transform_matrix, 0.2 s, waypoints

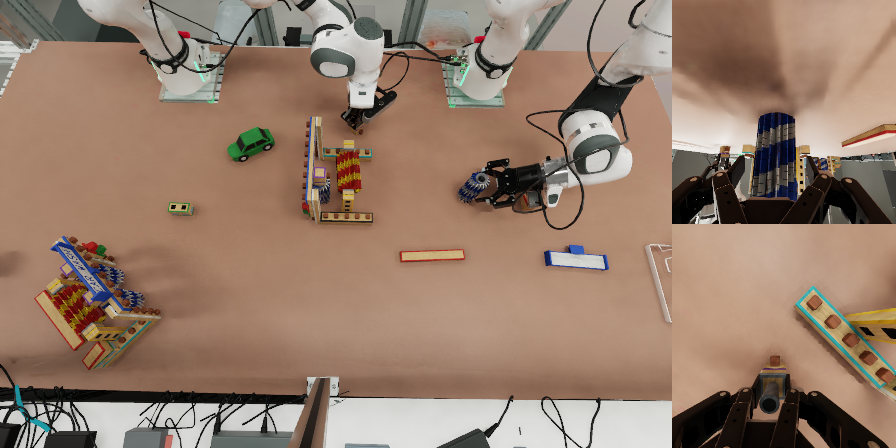R 179 88 45, 0 -1 -100, 69 -73 0, 32. L 422 442 64, -2 -87 -50, 100 -2 0, 80. Camera 839 24 935, -32 0 -95, -1 100 0
right matrix: 0.726 0.688 0.001 0.179 0.688 -0.726 -0.005 0.088 -0.003 0.005 -1.000 0.045; gripper: 0.032
left matrix: 0.006 1.000 -0.018 0.422 0.500 -0.019 -0.866 0.442 -0.866 -0.004 -0.500 0.064; gripper: 0.080

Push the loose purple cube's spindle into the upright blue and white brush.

right matrix: 0.727 0.687 0.000 0.179 0.687 -0.727 -0.005 0.088 -0.004 0.003 -1.000 0.081; gripper: 0.000
left matrix: 0.005 1.000 -0.019 0.422 0.501 -0.019 -0.865 0.442 -0.865 -0.005 -0.501 0.064; gripper: 0.081
